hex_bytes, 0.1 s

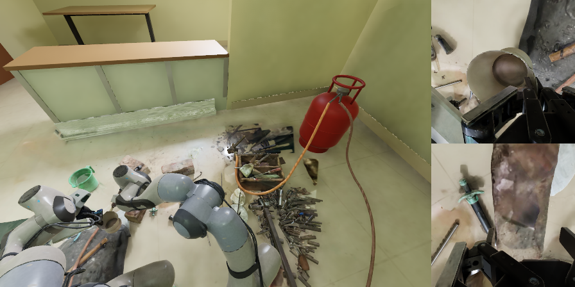R -493 982 510, -14 98 13, -98 -16 15, 88. L -568 851 305, 16 98 7, -90 18 -40, 7. Camera 1115, 0 71 71, 100 1 0

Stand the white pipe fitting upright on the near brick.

8017FB845808805802000800800800800800800FFF
